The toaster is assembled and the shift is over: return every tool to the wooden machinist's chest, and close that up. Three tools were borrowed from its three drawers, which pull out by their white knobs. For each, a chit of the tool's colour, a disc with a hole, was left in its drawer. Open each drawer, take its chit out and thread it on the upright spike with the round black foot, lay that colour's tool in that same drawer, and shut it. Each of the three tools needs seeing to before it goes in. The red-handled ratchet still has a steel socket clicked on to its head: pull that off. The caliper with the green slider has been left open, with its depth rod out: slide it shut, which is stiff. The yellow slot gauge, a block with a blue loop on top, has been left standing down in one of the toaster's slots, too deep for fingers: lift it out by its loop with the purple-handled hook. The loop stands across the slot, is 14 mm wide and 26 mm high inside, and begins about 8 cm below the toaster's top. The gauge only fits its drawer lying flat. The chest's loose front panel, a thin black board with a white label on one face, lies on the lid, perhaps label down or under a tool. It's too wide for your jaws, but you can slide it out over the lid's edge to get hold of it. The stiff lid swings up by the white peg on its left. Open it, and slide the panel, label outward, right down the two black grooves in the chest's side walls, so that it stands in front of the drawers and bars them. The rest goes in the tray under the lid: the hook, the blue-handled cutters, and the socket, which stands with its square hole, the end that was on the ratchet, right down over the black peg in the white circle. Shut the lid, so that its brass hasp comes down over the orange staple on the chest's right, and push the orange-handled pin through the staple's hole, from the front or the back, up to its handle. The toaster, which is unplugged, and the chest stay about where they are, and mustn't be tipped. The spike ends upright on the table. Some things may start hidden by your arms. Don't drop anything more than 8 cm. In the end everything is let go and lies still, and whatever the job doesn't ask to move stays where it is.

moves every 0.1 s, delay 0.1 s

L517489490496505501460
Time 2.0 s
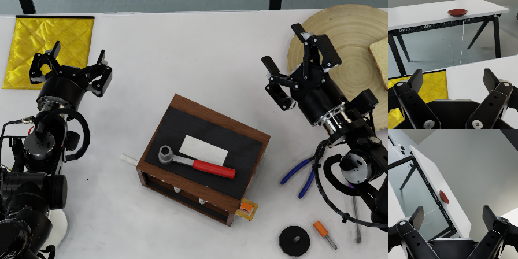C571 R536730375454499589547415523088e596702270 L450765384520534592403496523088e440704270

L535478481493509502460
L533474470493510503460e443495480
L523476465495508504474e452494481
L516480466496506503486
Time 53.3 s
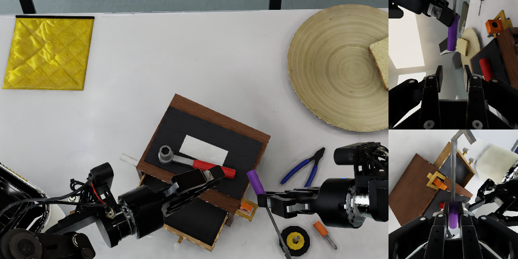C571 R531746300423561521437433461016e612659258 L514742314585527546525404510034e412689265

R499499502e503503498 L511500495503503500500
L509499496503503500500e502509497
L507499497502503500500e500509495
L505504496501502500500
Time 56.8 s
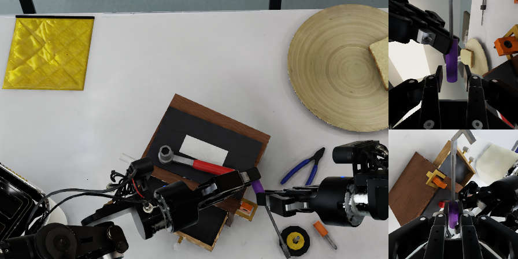C571 R530746301423560522437434460016e612660258 L529744316588525541527404501020e421697267

L501499500500500500480
L500500500500500500484
L500500500500500500484
L500500500500500500484
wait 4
R500499500500500501519
R500499500500500501519
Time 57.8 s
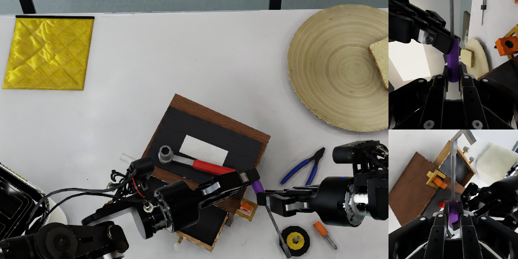C571 R530746301423560522437433460018e612660258 L529744316588525541527404501016e421697267

R500500500500500500515
hold
hold
hold
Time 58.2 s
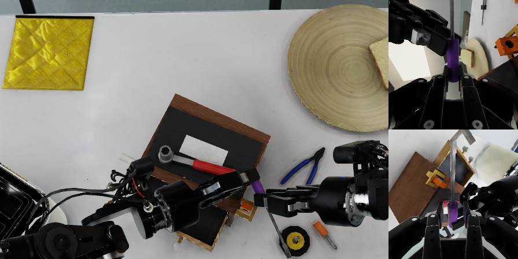C571 R530746301423560522437433460033e613660257 L529744316588525541527404501016e421697267

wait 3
R509493498
R517486495
R521482496
R521481497
R513488499
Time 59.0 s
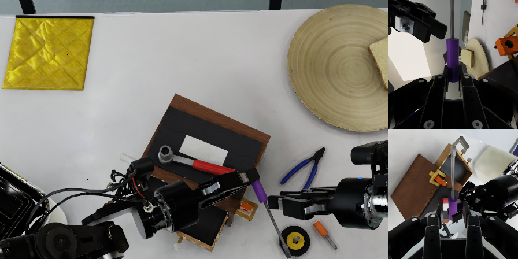C571 R537740299423560521437433460033e615658251 L529744316588525541527404501016e421697267

R505496501
hold
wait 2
L485498501507498501490
L470495502513495503490
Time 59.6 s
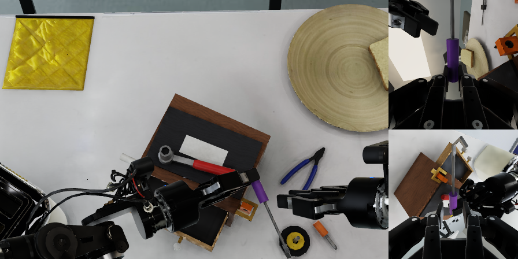C571 R539738299423560522437433460033e617657248 L527743316587524543528404497016e420697266

L473498502509495502490
L473497502510495502490
L467495502513494503490
L472497502509495503490
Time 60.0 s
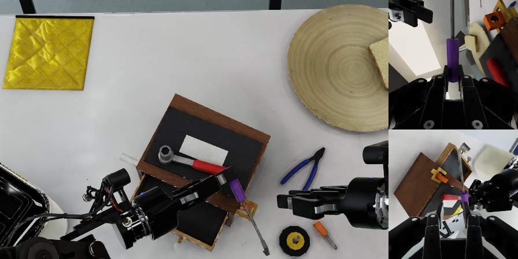C571 R539738299423560522437433460033e617657248 L517741316583519552532406484016e414696262

L471497502509495503490e483501482
L467494501512494503490e481502478
L468501500508493503490
L469498500508493503490
